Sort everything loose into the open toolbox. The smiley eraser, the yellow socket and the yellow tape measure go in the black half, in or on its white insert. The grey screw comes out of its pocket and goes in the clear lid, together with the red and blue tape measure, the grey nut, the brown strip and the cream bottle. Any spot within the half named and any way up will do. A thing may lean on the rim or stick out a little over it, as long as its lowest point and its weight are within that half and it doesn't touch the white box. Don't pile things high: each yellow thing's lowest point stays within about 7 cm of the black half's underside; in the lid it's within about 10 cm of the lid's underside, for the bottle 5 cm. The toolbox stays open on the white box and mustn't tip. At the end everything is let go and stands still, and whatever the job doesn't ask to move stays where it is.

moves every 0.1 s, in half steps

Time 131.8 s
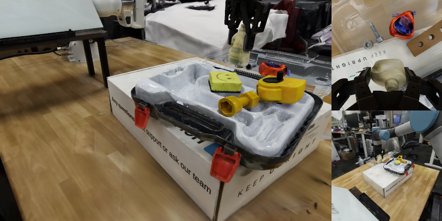C530 R542535389500600500531500405057

R510504497
R504502498
hold
hold
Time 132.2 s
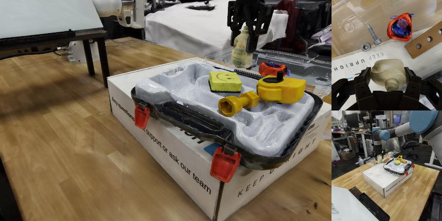C530 R543536388500600500530500405057

R496498502
R496498502
R496498502
R496498502
R496498502
R496498502
R496498502
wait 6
R502510498
R502524498
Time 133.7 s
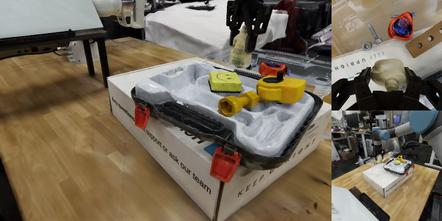C530 R543536389500600500531500405057

R502526500
R502526500
R502530500
R502532500
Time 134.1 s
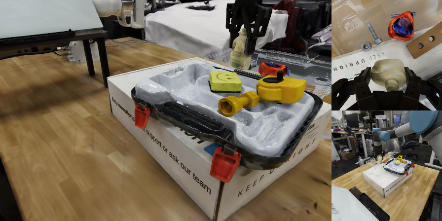C530 R543538389501600500531500405057

R502530500
R502526500
R502520500498500502521
R502516500498500502521
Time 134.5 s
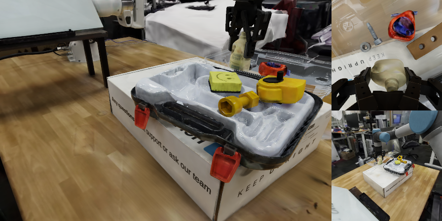C530 R543539389501600500531500405057

R502496500500500502521
R502476500500500502521
R502434500500500500517
R502400500
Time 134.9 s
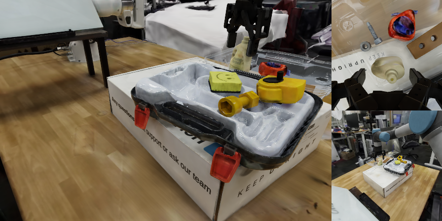C530 R543538389499600500531500405078

R488364487500502500507
R473342477500502498507
R460350467500500498507
R450366458502500498507
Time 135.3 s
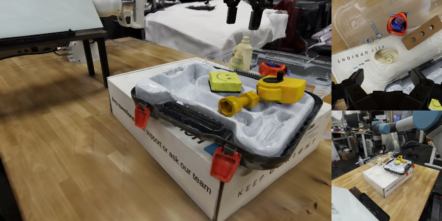C530 R540522387499600499530500405084

R457398461
R464426466
R477452477
R486468486
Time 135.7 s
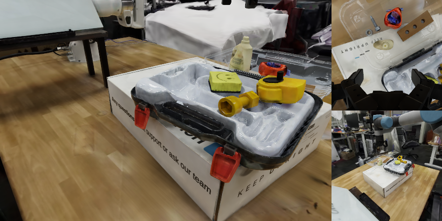C530 R535513383500600500531500405085

R493480491
R497486492
R499488494
R499490494
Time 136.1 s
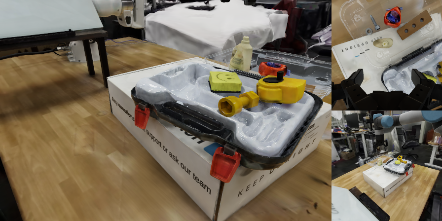C530 R534512383500600500531500405085

R501492496
R501494496
hold
hold
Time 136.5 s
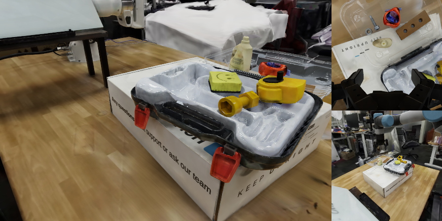C530 R535511382500600500530500405085

hold
hold
hold
hold
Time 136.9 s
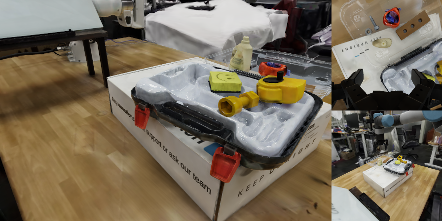C530 R535511382500600500530500405085

hold
hold
hold
hold
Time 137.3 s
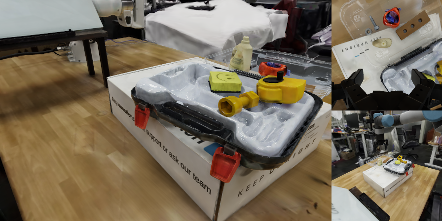C530 R535511382500600500530500405085

hold
hold
hold
hold
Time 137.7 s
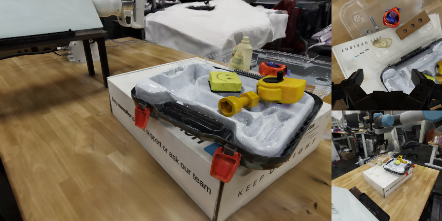C530 R535511382500600500530500405085

done
